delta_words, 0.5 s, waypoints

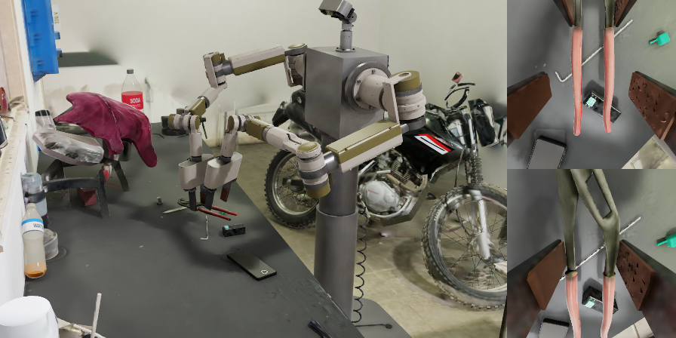R -194 791 1800, 1 100 0, 58 0 82, 48. L -127 757 1748, -21 97 14, 57 0 82, 77. Camera 874, 0 34 94, 100 0 0

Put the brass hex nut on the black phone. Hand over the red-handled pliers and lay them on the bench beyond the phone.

R right 0 tipaway 0 close 44 L left 6 down 35 away 6 cw 1 close 42
